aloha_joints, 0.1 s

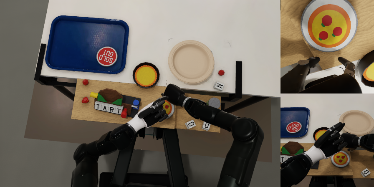R joints -82 -32 115 11 -15 8 -11, 492 -65 25, 21 -4 -98, 36 93 4, 42, tips 0 96 184, 1 151 181, -8 100 123, -30 101 120, -51 110 120. L joints -33 16 -30 -34 -99 11 60, 416 -18 315, 51 -50 70, 57 -42 -71, 28, tips 12 109 184, 12 152 185, 14 106 127, 37 110 123, 59 116 121. Camera 226 54 1233, 22 2 -98, 9 -100 0
[-0.580, 0.277, -0.521, -0.595, -1.735, 0.193, 1.042, 0.38, 0.012, 0.109, 0.184, 0.012, 0.152, 0.185, 0.014, 0.106, 0.127, 0.037, 0.110, 0.123, 0.059, 0.116, 0.121, -1.432, -0.562, 2.016, 0.193, -0.266, 0.147, -0.188, 0.60, 0.000, 0.096, 0.184, 0.001, 0.151, 0.181, -0.008, 0.100, 0.123, -0.030, 0.101, 0.120, -0.051, 0.110, 0.120]

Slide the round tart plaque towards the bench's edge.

[-0.561, 0.347, -0.624, -0.643, -1.772, 0.133, 1.059, 0.47, 0.012, 0.110, 0.183, 0.012, 0.151, 0.185, 0.014, 0.106, 0.127, 0.037, 0.110, 0.123, 0.059, 0.116, 0.121, -1.447, -0.543, 2.036, 0.189, -0.288, 0.169, -0.165, 0.68, 0.000, 0.096, 0.183, 0.001, 0.150, 0.181, -0.008, 0.100, 0.123, -0.030, 0.101, 0.120, -0.051, 0.110, 0.120]
